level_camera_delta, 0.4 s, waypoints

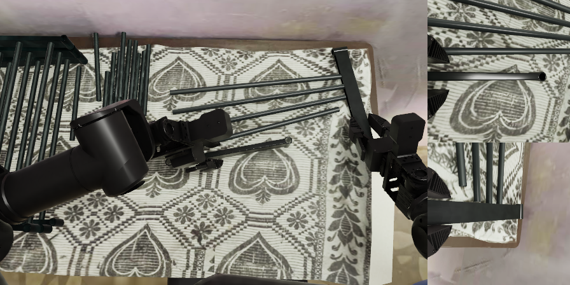R 315 831 270, -14 61 78, 99 0 17, 34. L -29 814 193, 46 89 7, 17 -1 -99, 34. Camera 851, -4 96 26, 100 4 0

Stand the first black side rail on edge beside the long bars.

R468499495500500500466 L491456503515512496506
